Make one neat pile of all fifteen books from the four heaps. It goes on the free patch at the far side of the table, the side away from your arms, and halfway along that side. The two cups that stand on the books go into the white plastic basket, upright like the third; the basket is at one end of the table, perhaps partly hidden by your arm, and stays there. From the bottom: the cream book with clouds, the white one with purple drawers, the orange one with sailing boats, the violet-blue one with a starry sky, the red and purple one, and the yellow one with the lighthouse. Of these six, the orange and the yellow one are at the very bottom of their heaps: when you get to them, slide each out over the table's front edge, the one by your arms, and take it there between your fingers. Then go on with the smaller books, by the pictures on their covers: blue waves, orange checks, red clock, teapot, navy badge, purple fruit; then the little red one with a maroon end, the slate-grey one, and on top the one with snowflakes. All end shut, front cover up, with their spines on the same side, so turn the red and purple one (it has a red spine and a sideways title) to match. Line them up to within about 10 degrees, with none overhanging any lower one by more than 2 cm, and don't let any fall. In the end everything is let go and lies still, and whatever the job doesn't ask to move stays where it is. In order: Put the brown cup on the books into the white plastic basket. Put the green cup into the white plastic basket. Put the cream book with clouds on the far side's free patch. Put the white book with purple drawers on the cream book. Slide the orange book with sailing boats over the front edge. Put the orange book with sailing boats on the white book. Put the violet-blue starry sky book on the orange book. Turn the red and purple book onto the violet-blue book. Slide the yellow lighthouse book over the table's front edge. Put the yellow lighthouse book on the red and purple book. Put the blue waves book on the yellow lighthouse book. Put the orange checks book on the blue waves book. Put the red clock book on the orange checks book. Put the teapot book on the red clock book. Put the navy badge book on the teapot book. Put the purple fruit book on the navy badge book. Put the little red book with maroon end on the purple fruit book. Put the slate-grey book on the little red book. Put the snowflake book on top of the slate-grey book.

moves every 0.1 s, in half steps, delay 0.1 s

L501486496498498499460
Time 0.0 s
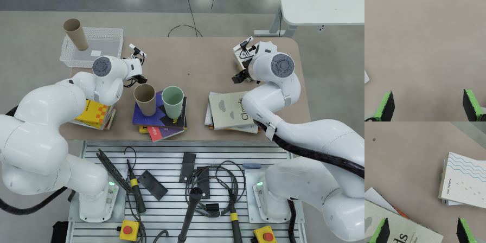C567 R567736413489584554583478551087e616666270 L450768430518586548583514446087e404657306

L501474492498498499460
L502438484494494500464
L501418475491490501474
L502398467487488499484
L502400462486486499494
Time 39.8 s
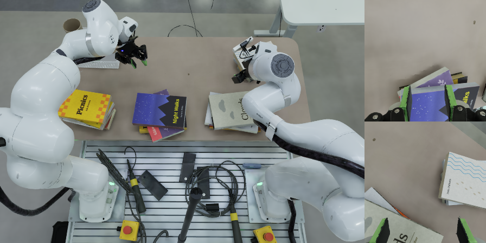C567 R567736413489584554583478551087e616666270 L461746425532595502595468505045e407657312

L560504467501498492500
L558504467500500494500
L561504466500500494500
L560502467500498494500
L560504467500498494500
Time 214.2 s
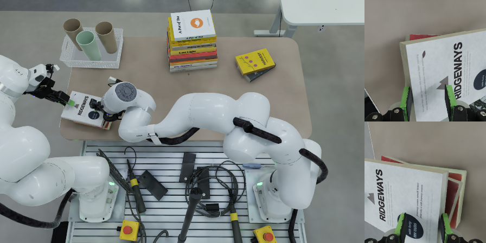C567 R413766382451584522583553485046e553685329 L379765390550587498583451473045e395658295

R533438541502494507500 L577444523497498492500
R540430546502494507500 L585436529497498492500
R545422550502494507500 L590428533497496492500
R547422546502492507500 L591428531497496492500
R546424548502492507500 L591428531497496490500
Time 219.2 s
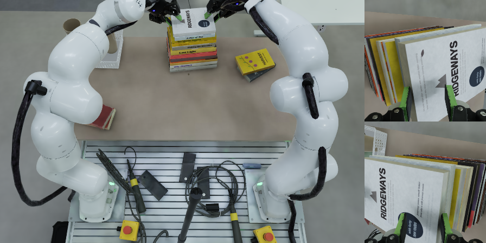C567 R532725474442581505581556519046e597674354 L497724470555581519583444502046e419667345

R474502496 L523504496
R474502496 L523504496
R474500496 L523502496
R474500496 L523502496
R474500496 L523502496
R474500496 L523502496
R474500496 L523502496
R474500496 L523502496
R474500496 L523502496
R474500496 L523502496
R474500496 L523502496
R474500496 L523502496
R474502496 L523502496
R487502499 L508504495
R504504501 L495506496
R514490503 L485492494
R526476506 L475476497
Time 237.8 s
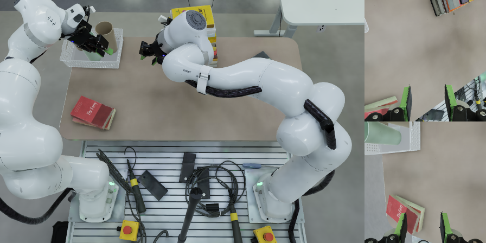C567 R464726418448582523584554494046e587663326 L425726425554584504582448476045e400657304

R452534464500506500500 L455528472500506500500
R452532464497506501500 L457528473500508500500
R452530469497508501500 L456530470499508502500
R450530468500508500500 L455530472499508502500
R451532466500506500500 L455530472500506500500
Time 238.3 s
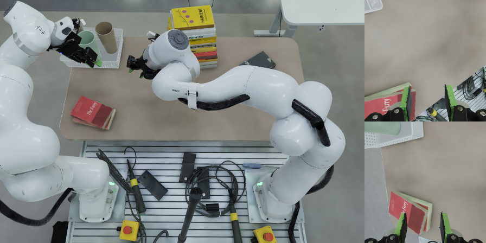C567 R452735407449582525583555488046e582665327 L413735417553585500581449472045e398657302

R451532466500506500500 L455528472500506500500
R452532469500508500500 L455530472500508500500
R451530466500508500500 L458528471499508502500
R451530466499506502500 L455530472497506501500
R452530469497506501500 L455530472500506500500
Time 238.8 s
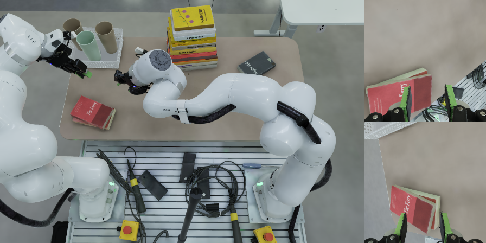C567 R439743397450582526582555483046e574669328 L401743409553585496580449469045e397657301

R452532469498508499500 L454530474500508500500
R448532467500508500500 L454530474499508502500
R450530468500506500500 L456530474497508501500
R451530470500506500500 L456530474498506499500
R472516485 L472518485
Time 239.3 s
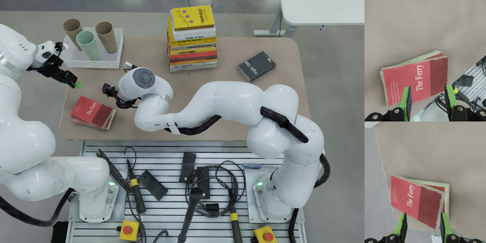C567 R428751388451583527580555478046e566673328 L390751402552585492579449466045e396657301

R475514486500504500500 L477512487502504501500
R477514487500506500500 L479512488
R471520480 L473516485500504500500
R476516484 L480512490
R484506496500504500500 L487508495
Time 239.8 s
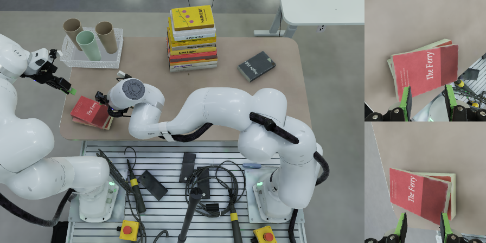C567 R421756382451583528580555476046e560677327 L383755397552585490578449464045e395658302

R488506498 L487506495499504502500
R487510490 L485506494
R488508493 L489508496
R488504498 L489506496
R487506495500502500500 L489506496
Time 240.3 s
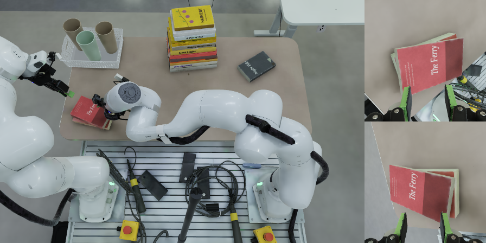C567 R418757381451583529579555475046e558679327 L381757395551585489578449463045e395657303

R488508493 L488506498
R493504497 L494504500500504500500
L495502502
L499498504
L499496504
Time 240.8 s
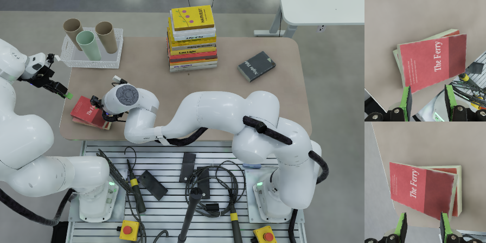C567 R416758380452583529579555474046e557680327 L379758395551585488577449462045e395657304

hold
hold
hold
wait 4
R500512500500502500500 L503512499
R499524497 L503524499
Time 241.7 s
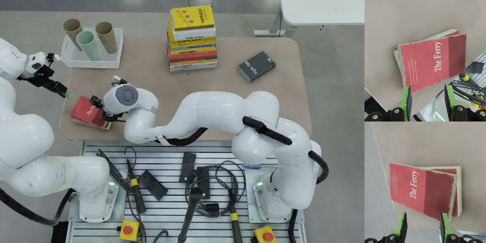C567 R416759380452583529579555473046e556681327 L379758395551585488577449462045e395657305

R498546495 L503546499
R497556497501502503500 L503558499
R496560499 L503564497
R496554500 L503558499502502501500
R497532501 L502534501
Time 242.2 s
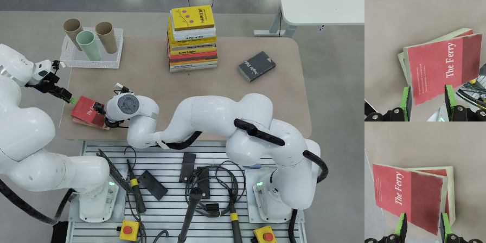C567 R416773379452583530579555473046e552684327 L380772394551585487577449461045e395657310

R499526504 L504528501
R497526501 L503528499
R498528499 L503532499
R490514505 L510518497
R484498507 L517502496
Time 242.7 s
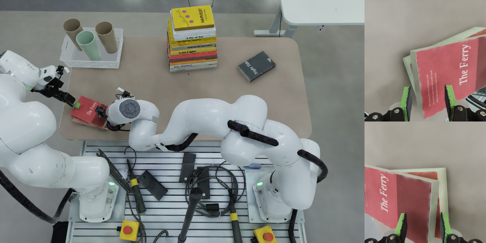C567 R415779380452582530578556473046e549688327 L381779394550585487576449461045e395658313

R483496506 L518498492
R488500504 L514500492
R490498503 L514500492
R490494505 L516500491
R485492505 L520500488
